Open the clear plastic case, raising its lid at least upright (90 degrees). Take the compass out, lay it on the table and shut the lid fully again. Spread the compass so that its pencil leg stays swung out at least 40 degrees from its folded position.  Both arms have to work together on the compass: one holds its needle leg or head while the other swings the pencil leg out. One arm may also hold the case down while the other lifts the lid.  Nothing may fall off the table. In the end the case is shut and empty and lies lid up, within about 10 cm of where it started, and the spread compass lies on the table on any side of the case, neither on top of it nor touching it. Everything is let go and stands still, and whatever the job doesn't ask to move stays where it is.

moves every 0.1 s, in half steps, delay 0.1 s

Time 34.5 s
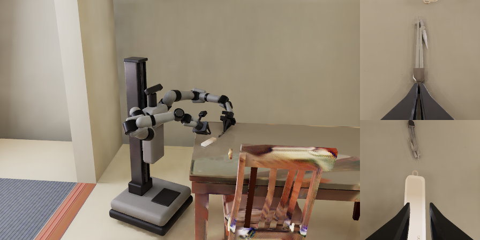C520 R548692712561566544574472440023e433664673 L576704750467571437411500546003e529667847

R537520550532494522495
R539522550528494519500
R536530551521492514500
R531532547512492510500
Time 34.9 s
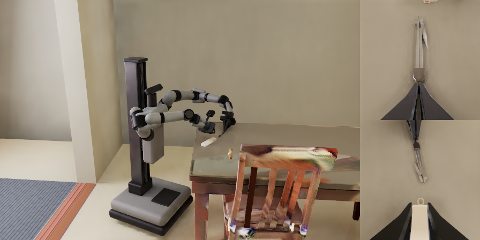C520 R556693721551563559579493439018e445659674 L576704750467571437411500546003e529667847

R523532540509492509500e544480515
R519528533507494505500e536482513
R516518526501494502500
R516500530501494497500
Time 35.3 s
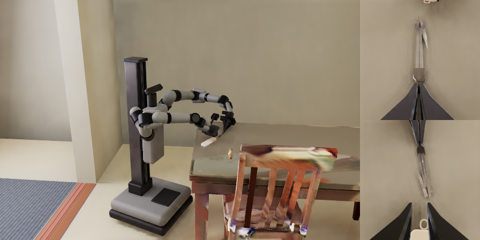C520 R560699728545562564582501442018e453656677 L576704750467571437411500546003e529667847

R515502519500496500500
R511504517
R510504515502496499500
R508504516
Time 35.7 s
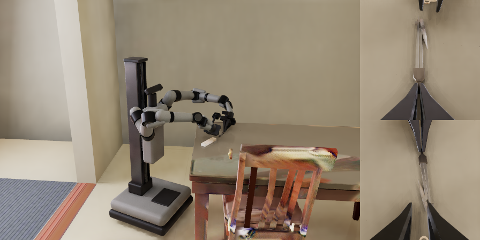C520 R563699731543563565583500445018e457655679 L576704750467571437411500546003e529667847

R508506516
R507508514502496499500e513490507
R505506509e507492505
R502506504
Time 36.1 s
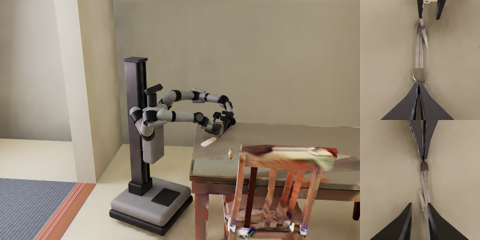C520 R564699733543562566584499446018e459654680 L576704750467571437411500546003e529667847

R500500504
R500500504
R498500505
R498500505
R500498504
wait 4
R504506503
R507512505500502500500
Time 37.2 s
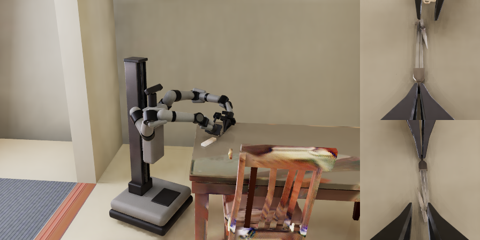C520 R565700733542562566584500446018e459653680 L576704750467571437411500546003e529667847

R505512504
R503512501
R504514498
R503518496
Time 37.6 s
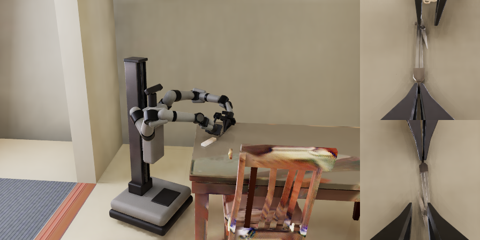C520 R565700735543562566584499447018e460653680 L576704750467571437411500546003e529667847

R503522496
R502524495
R500528496
R498524496
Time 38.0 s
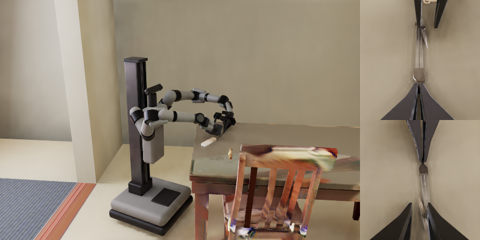C520 R566701735543561566585498447018e460653680 L576704750467571437411500546003e529667847

R498520496e502502499
R500518496
R499516494
R500512496
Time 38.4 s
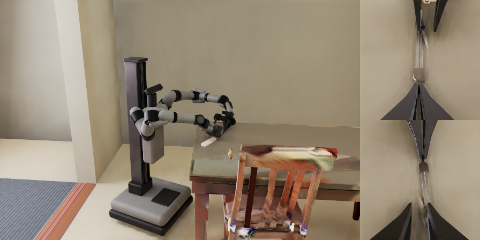C520 R566702735543561567585499447018e461654680 L576704750467571437411500546003e529667847

R500512496
R498510496
R498508496
R499506498
R499506498
R499506498
R499506498
R499504498
R499504498
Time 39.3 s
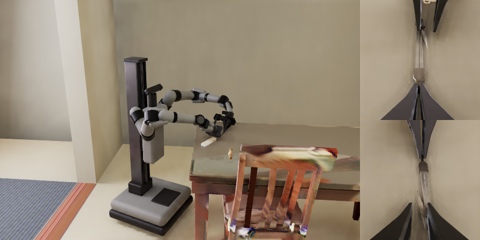C520 R566703735543561567584499446018e461654680 L576704750467571437411500546003e529667847

R499504498
R499504498
R499504498
R499504498
R499504498
R499504498
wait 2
R497504495
R497504490
R497504490
R498504492
R498504492
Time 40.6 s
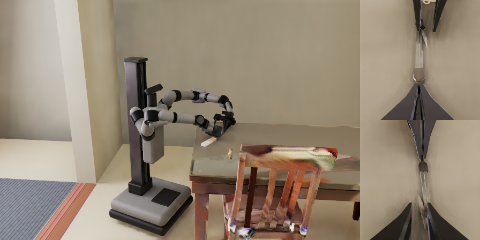C520 R566703735543560567584499446018e460654680 L576704750467571437411500546003e529667847

R499504494
R499506494
R499504494
R499504494
R499504494
R499504494
R499504494
R499504494
R499504494
R499504494
R499504494499500503482
R499504494499500503482
R497504499499500503494
R497504499499500503495
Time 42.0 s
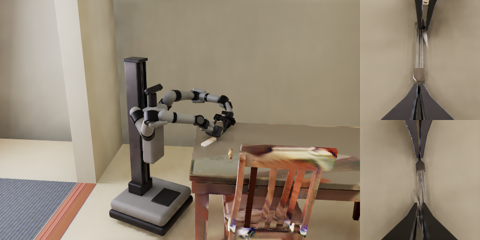C520 R566702734544560567584499446006e460654680 L576704750467571437412500547003e529667847

R497504499499500503495
R496502505499504503495
R494498510498508501495
R488496515498514501495
R483494520500516500495
R482492525500520500495
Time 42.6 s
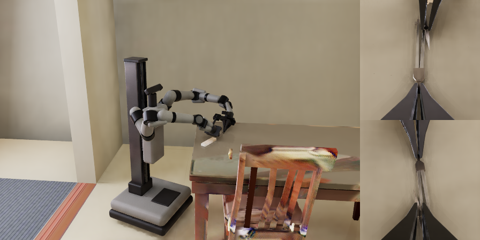C520 R565702735549561563579499439006e459654680 L576704750467570437412500547003e529667847

R479492529501524502495
R478494536501526502495
R478492541500524500495
R483494533500512500495
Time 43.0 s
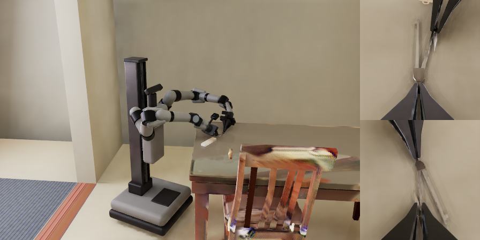C520 R563702737561561551564499423006e456654679 L576704750467571437412500547003e529667847

R486494534500508500495e507512501
R488494538501512502495e512526498
R489494540504512500495
R495494530506506499495
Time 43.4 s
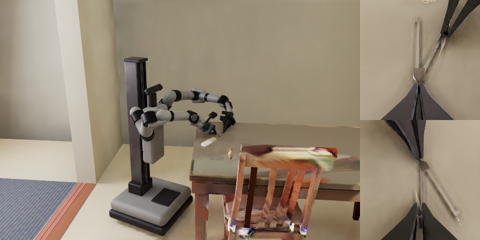C520 R561702740567562541555497416006e457657679 L576704750467571438412499547003e529667847

R498496526507506501495
R499496528505510502495
R496498531507512501495
R497500529510508497495
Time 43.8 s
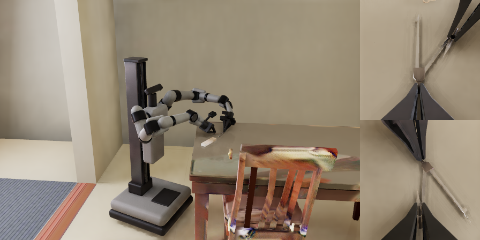C520 R560702743570562535547496412006e461668678 L576704751467571437411500546003e529666847

R494494528507506501495
R492492524505502504495 L496500500
R492490520 L494500497
R491492518e505508502 L494500497e502502499
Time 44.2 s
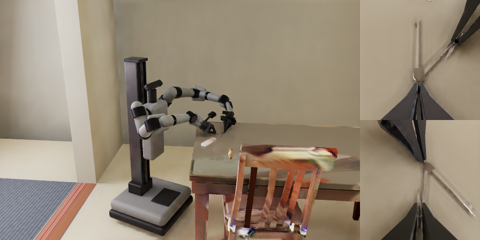C520 R561702744573559534543499410006e462663678 L577704751468571437411500545003e529662847

R491490518e501538502 L495500496e500514500
R491490518e498564501 L495502496e498524501
R495492516e495580498 L498504496e498534501
R498494514e495586498 L501506497e498536501
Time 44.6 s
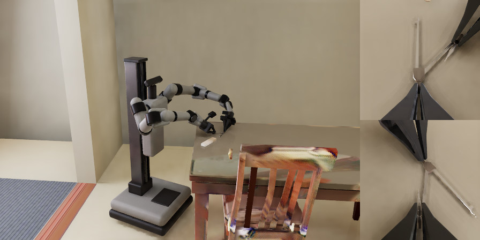C520 R560702745572561533543499410006e463654678 L577704751467571438411499546003e530658847

R498496510e494588497 L499506498e498536501
R500498509e492588497 L499506498e498536501
R499496507e492588497 L499506498e498534501
R499496507e492588497 Le497532499
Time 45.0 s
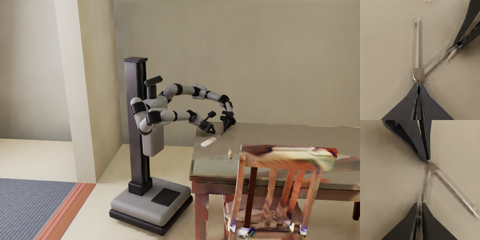C520 R560702745571561534543499410006e463654678 L577704751467571438411499546003e530658847

R498498505e492588497 Le498532501
R498496505e492588497 Le498532501
R500496500e491590496 Le496532502
R504496498e491590496 Le496532502
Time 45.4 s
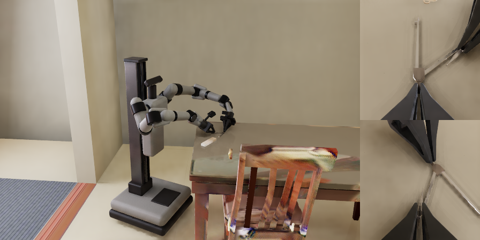C520 R559702747571561535544500410006e463653679 L576704750467571437411500546003e530659847

R504496498e491592496 Le496532502
R501496497e491592496 Le496532502
R502496499e491592496 Le496532502
R502496499e491592496 Le496530502
R502496499e491594496 Le496530502
R502496499e488596495 Le496532502
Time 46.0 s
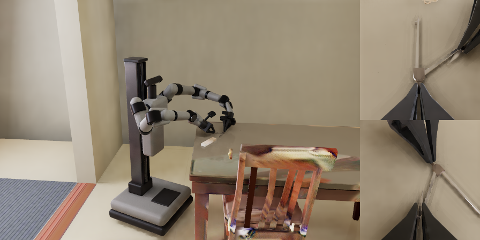C520 R559702746571561535544500410005e463653679 L576704750467571437411500546003e530659847

Re488598495 L497506504
Re488598495
Re488598495
Re488598495
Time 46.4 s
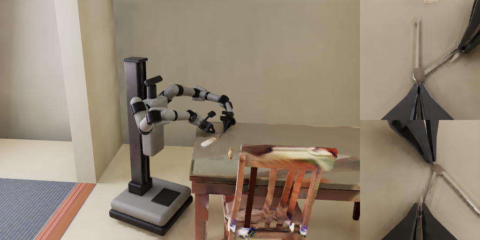C520 R560702746571561535544500410005e463653679 L576704750467571437411500546003e530662847

R502498499500500500514
R502498499500500500513
R502496499500500500511
R502498495
R502498495
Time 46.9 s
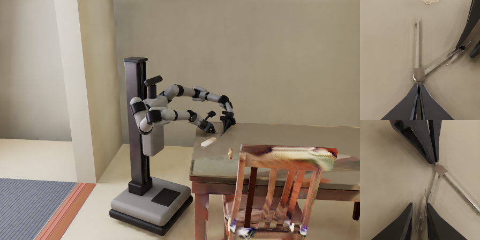C520 R559702747571561536545500411017e464652679 L577704750468570437411500546003e530663847

R502498495
R502498495
L501498502500500500518
L500498500500500500518
L502496499500500500514
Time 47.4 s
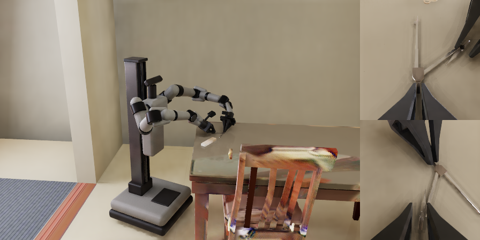C520 R559702747571561536545500411017e464652679 L576704750467570437412500547012e530663848

L505498497
L506498499
L504496500
L504498500
R500486500 L505486502
R500474500 L505474502
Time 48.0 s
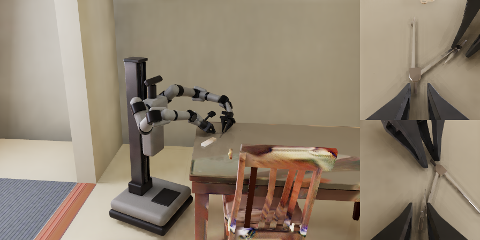C520 R559702747570562535545499411017e463653679 L576704750466570438412499547019e530662848

R498458492502502499507 L507454505499500498506
R494458483503504501507 L506438508497500499506
R493448477503504501512 L509422513497502499511
R491446473501504502509 L507416514497502499508
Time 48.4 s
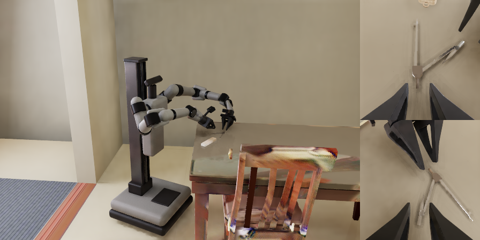C520 R558692745571561536546499411026e460655677 L577698752467571438411499546028e529659848

R488434472501502502514 L505412513497502499512
R487426475503502501510 L504404512497502499509
R494456485503502501506e484478495 L504432507498502496505e497458504
R497488495 L499464503
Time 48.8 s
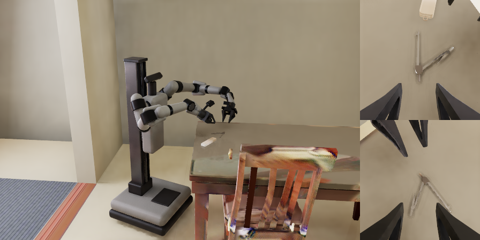C520 R556681740572561534545498411039e456651676 L579686755468571438411500546040e529652849

R497500504 L496480500
R498502505 L493486499
R498504505 L493488499
R497504504 L495488498
R499504503 L495488498
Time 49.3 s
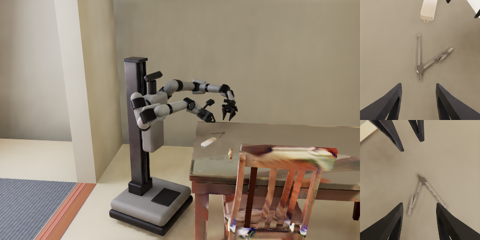C520 R556680740571561535545498411039e456650676 L579685755468572438411500546040e529650849

L496488497
L497492499
L500496500
hold
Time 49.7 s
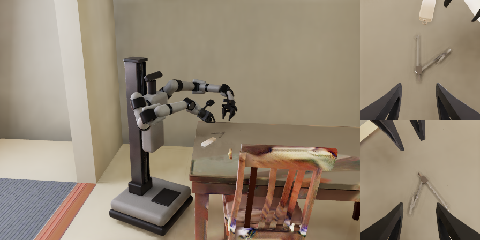C520 R556681740571561535545499411039e456650676 L579685755468571438411500546040e529650849

hold
hold
hold
hold
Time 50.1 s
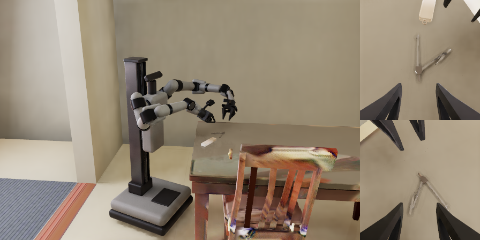C520 R556681740571561535545499411039e456650676 L579685755468571438411500546040e529650849

hold
hold
hold
hold
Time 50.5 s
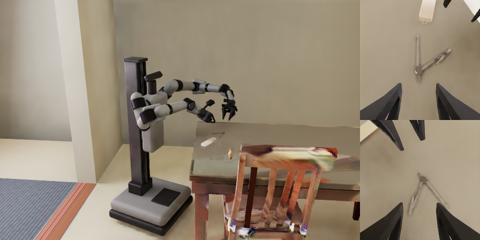C520 R556681740571561535545499411039e456650676 L579685755468571438411500546040e529650849

hold
hold
hold
hold
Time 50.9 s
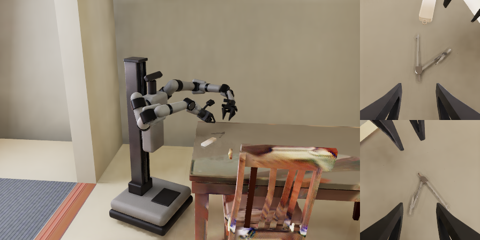C520 R556681740571561535545499411039e456650676 L579685755468571438411500546040e529650849

done
